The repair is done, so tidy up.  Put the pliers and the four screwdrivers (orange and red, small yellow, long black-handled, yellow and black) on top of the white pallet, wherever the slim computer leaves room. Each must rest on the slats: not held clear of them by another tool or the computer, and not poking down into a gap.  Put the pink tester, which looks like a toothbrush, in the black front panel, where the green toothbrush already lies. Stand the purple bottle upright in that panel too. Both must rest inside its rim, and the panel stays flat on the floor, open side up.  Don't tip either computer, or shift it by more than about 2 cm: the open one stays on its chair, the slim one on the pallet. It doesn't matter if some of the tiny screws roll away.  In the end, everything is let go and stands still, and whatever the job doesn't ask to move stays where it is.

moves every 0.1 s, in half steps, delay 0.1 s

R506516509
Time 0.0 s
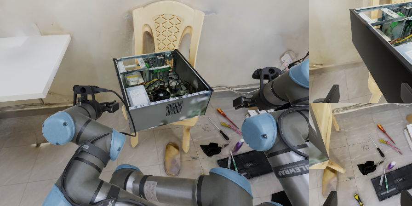C546 R590624364505588547600499491088 L444624374507553584600498492088

R513534517498496501500
R524570535496492501500
R533592547494490500500
R543618559494490500492
R546628564492488500492
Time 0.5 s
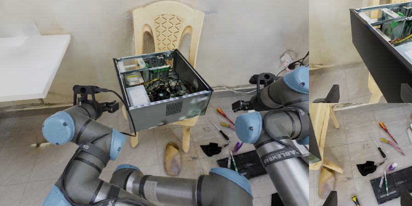C546 R595636371503589546600498496088 L444624374507553584600498492088

R547636568492486502489
R547636568492486502500
R549634567494486502494
R549636567494486500500
R549634567494486500494
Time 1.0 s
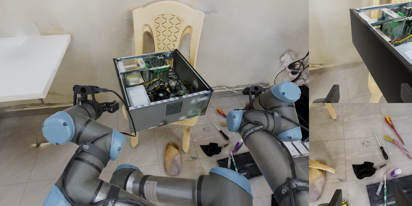C546 R606666386498591541600499506075 L444624374507553584600498492088

R549636565494486502500
R549636565494486502493
R549634567494486502500
R548634570494486502493
R549634567495486504500
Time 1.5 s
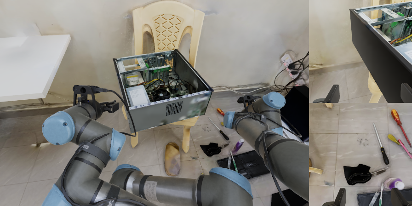C546 R617696401493593536599500517067 L444624374507553584600498492088

R547634568495486504493
R549634567494486502500
R547636568494486502493
R549636567496486501500
R547638566497488503494
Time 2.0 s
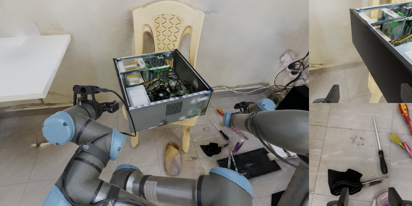C546 R628726417488594531596503528058 L444624374507553584600498492088

R545636567497488503500
R541638566495488504494
R538640564497486503500
R529632554497490503495
R521622546497492503500
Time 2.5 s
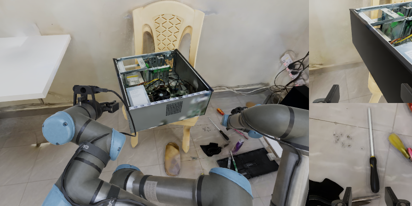C546 R637757432483595527593506537050 L444624374507553584600498492088

R507588533
R501566520
R498532507
R499516502
R498502501
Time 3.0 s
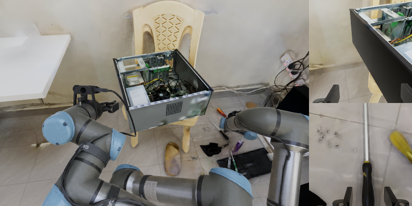C546 R639772437481595525592507539048 L444624374507553584600498492088

hold
R497518505
R498534507
R495554512
R492560515
R491552513
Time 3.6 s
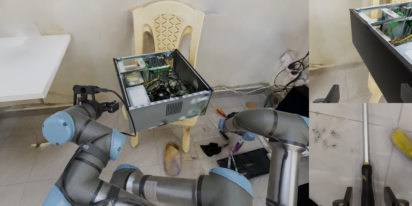C546 R638779439481595525592507539048 L444624374507553584600498492088

R492540510
R495528505
R496526507
R497514503500498500460
R499502502500498500460
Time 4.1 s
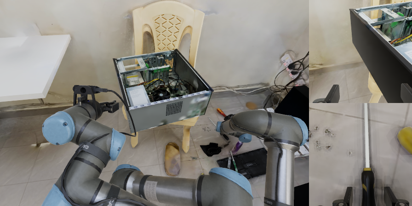C546 R637786441481595525592508539047 L444624374507553584600498492088

R500496500500498500460
R500496500500500500469
R501496502502500499477
R501496502502500499477
R501496502502500499477
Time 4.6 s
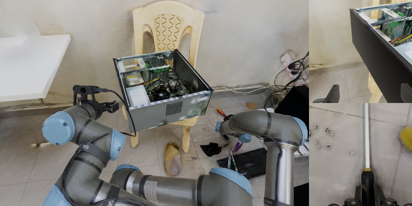C546 R637787441481595525591507540023 L444624374507553584600498492088

hold
R501496502
R501496502
R501496502
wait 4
R500484500
R500466500
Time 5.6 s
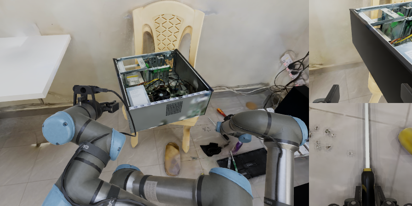C546 R637786441481595526591507540023 L444624374507553584600498492088

R504428501498506499490
R511404503498514499490
R533394508493540498490
R553404511491562498490
R572420514491582498490
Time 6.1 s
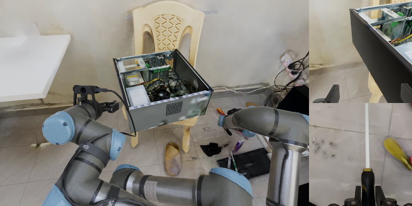C546 R640769442486596526596507526023 L444624374507553584600498492088

R577428516494586500490
R581444517496588499490
R586450518498590501490
R590460519500590500490
R594464518500590500490
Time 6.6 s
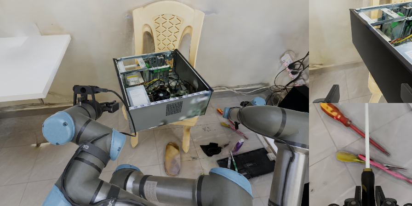C546 R657754445504597525591507459023 L444624374507553584600498492088

R600474518500590500490
R604486515501590502490
R612494517504590501490
R615496519504590499490
R626502520505590496490
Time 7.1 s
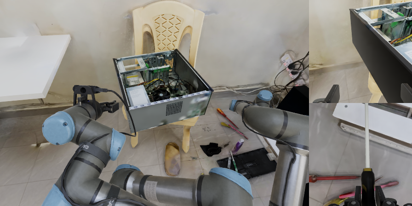C546 R681748450519596519543509410023 L444624374507553584600498492088

R627504519507590496490
R636514519509588495490
R636518521511588495490
R625542518511578493490
R610558516510570491490
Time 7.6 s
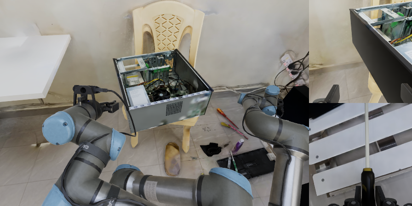C546 R710748456532594508476516404023 L444624374507553584600498492088

R568568506505542495490
R538560502503522497490
R507540496
R504520499
R501508496
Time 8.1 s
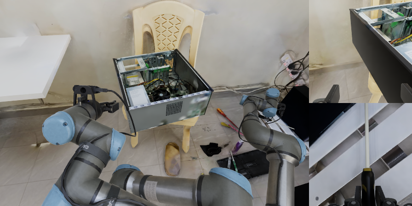C546 R722759457536593503453521414023 L444624374507553584600498492088

R501508496
R501508496
hold
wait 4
R501518502
R502534506
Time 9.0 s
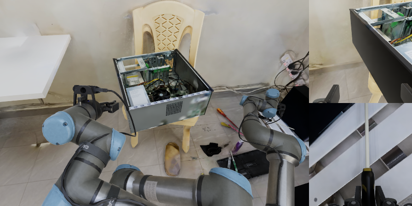C546 R722759457537593503453521414023 L444624374507553584600498492088

R502546506
R499544502
R498536499
R498526501
R498514501
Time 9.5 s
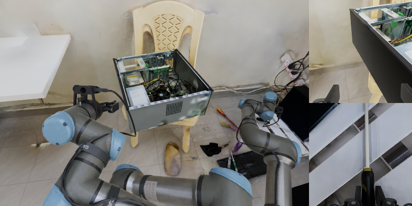C546 R722768458537593502453521414023 L444624374507553584600498492088

R498506501
R498502501
hold
hold
hold
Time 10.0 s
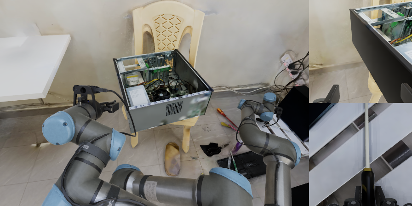C546 R722769458537593503453521414023 L444624374507553584600498492088

hold
R498500501500500500514
R500500500500500500513
R500500500500500500513
R501498502500500500507
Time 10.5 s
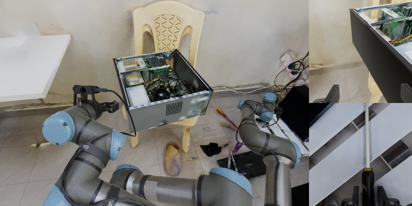C546 R722769458537593502453521414033 L444624374507553584600498492088

hold
hold
hold
hold
R491482498
R485462498
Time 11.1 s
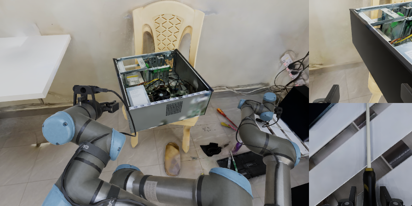C546 R722769458536593502453521414037 L444624374507553584600498492088

R462434504502502501500
R446416515505506503500
R403442532513514509500
R377468552518520512500
R353500563521526517508
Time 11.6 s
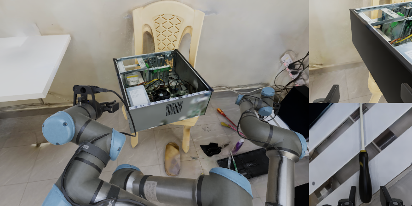C546 R709758460533594504447522418037 L444624374507553584600498492088

R352504567521526517508
R350510566522528519511
R350512568520528519500
R350514568518528522507
R352518567518528522500
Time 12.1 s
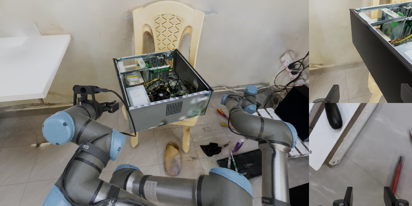C546 R676762474521597512428524435048 L444624374507553584600498492088

R376542561515524519505
R401564556512520515500
R448570537506512509500
R477556523503506503500
R498528509
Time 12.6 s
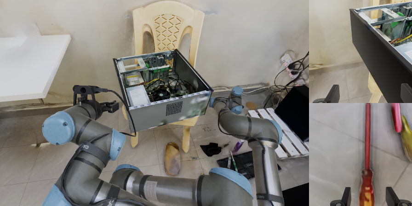C546 R653773486512597519416521450053 L444624374507553584600498492088

R499512504
hold
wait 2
R500512506
R499526511
R500544515
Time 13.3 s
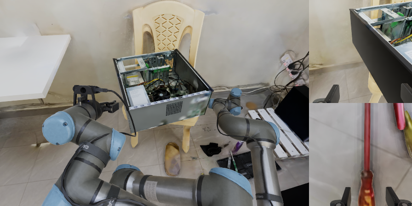C546 R653776488513597519416521450053 L444624374507553584600498492088

R501550512
R505544509
R504532507
R504524505
R503522503
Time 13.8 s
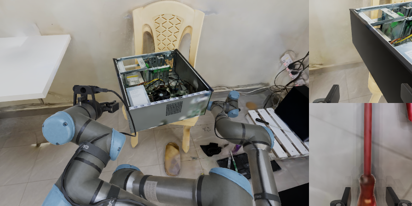C546 R653785490513597519416521450053 L444624374507553584600498492088

R504512501500498500460
R502500499500498500460
R502496499500500500460
R500496500500500500464
R501494502502500499470
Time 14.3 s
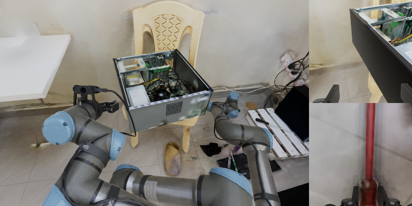C546 R654787490512597519416521449030 L444624374507553584600498492088

R501494502502500499470
R501494502500500500470
R501494502
R501494504
hold
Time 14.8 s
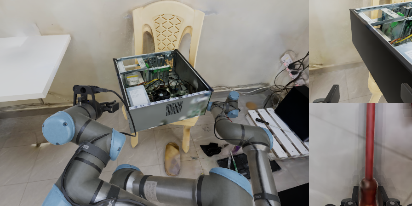C546 R654786490513597519416521449030 L444624374507553584600498492088

hold
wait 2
R500486500
R500470500
R505434495
R509402495500498500490
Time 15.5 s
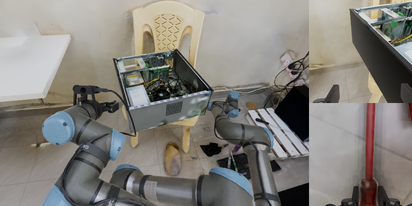C546 R654784490512597519416520449030 L444624374507553584600498492088

R534388466496490499490
R557390443493482498490
R585406415489474499490
R593420408489472499490
R604436401488470501490
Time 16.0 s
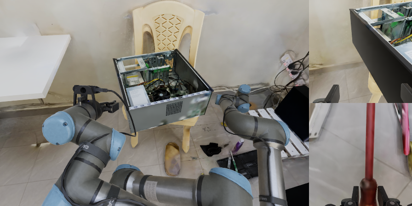C546 R664764479511598515423518439030 L444624374507553584600498492088

R603442399490468501490
R610452400492468502490
R612460399495468504490
R617468404496470507490
R617472404496468507490
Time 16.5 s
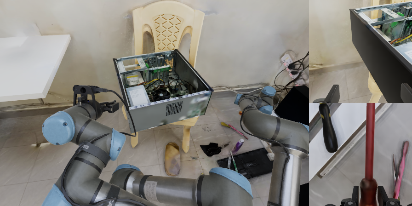C546 R688754456506599510441511420030 L444624374507553584600498492088

R620476407498470509490
R619482405500470508490
R622488409503470510490
R619502405503470510490
R604526418503474510490
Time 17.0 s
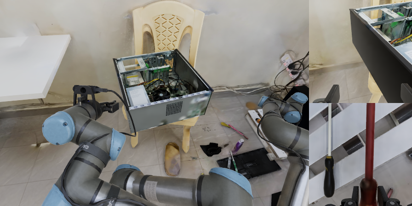C546 R715750435497600509461507408030 L444624374507553584600498492088

R587544431502478508490
R551552459501488504490
R528546480501494502490
R505528496
R503514497
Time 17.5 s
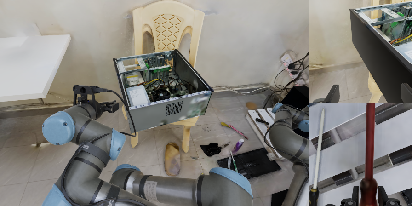C546 R729759424492599510472507404030 L444624374507553584600498492088

hold
hold
R502496501
R502496501
R501496502
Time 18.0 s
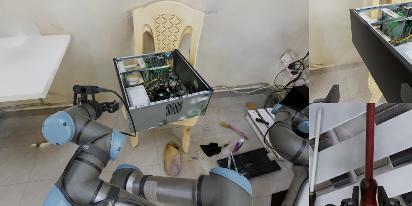C546 R730760423492599510472507404030 L444624374507553584600498492088

hold
hold
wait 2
R502514499
R504530501
R502544501
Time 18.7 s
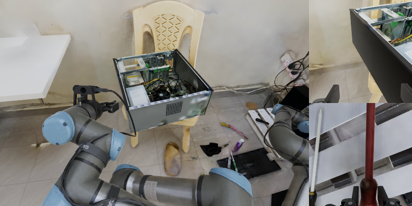C546 R730761424492599510472507404030 L444624374507553584600498492088

R502546499
R499538498
R499528498
R499516498
R499510498
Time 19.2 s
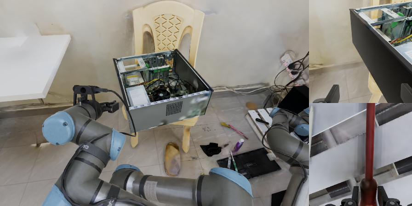C546 R730768424492599510472507404030 L444624374507553584600498492088

R499508498
R499506498
R499506498
R499504498
R499504498
R499504498
R499504498
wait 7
R500500500500500500514
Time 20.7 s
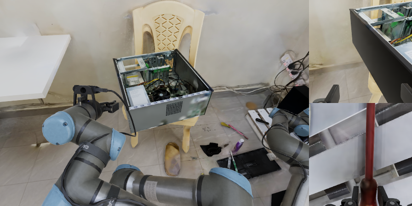C546 R730769423492599510472507404030 L444624374507553584600498492088

R500500500500500500513
R500500500500500500513
R500500500500500500507
hold
hold
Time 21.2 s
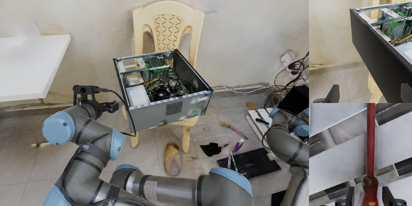C546 R730769423492599510472507404043 L444624374507553584600498492088

R502482499
R503464497
R497436497499492498500
R492418500498484494500
R470434510495466489500
R451456519493452483500
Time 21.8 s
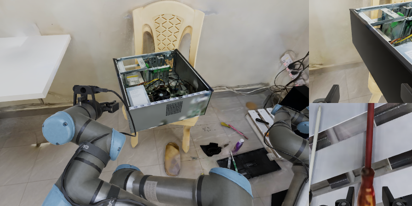C546 R729760423493599508478506403043 L444624374507553584600498492088

R431480529490432480500
R423486531488424478500
R420494532485416481500
R421498530483416484500
R427500528483416490500
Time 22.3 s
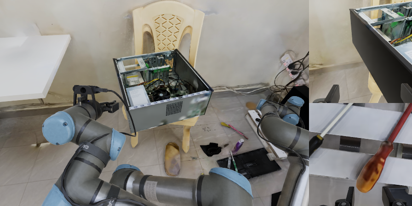C546 R713757428505600498533496406043 L444624374507553584600498492088

R431500527483416492500
R437502521482416496500
R441502518483416498500
R446504515484416502500
R450504514483416505500
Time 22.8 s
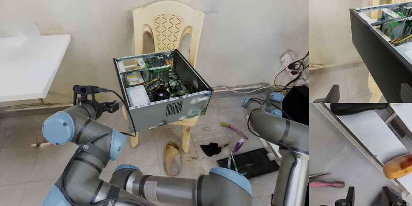C546 R698760432513599490583484447043 L444624374507553584600498492088

R454504513483414507495
R456504512484416509495
R456510508484416511495
R459510509486416510500
R460518507487416512500
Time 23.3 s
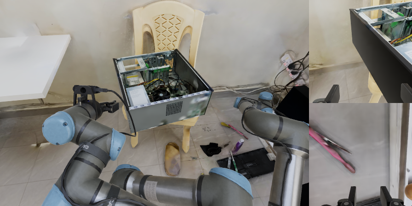C546 R688763434514598486599488512038 L444624374507553584600498492088

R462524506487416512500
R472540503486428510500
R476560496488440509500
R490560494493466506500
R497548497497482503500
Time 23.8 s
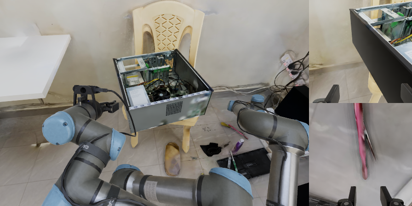C546 R681771434514598484577499563038 L444624374507553584600498492088

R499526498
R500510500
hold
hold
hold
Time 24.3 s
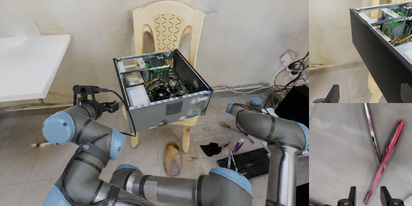C546 R681776434514598484574501567038 L444624374507553584600498492088

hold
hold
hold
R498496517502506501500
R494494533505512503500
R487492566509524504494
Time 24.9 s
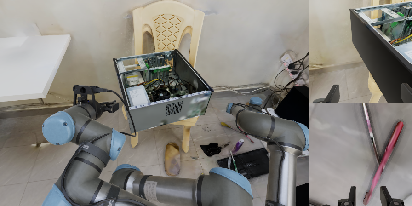C546 R681776436513598485575500566038 L444624374507553584600498492088

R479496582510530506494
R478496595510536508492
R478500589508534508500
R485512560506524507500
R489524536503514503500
